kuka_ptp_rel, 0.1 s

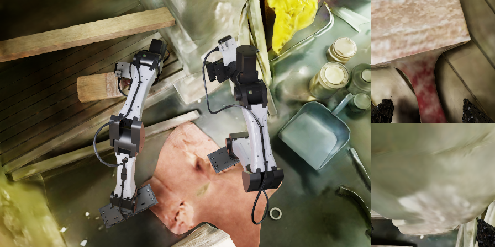R joints -18 52 64 -49 -16 -12, 275 -271 481, 81 2 -58, 2 -100 -1, 94. L joints -40 130 122 -80 -30 -98, 399 9 314, 34 37 -87, 83 -55 10, 61. Camera -135 56 1498, 24 -12 -96, -45 -90 0

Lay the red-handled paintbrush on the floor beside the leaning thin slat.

L: PTP_REL {A1 0.01, A2 0.05, A3 0.15, A4 0.01, A5 0.00, A6 0.03}
L: GRIP(60.4)
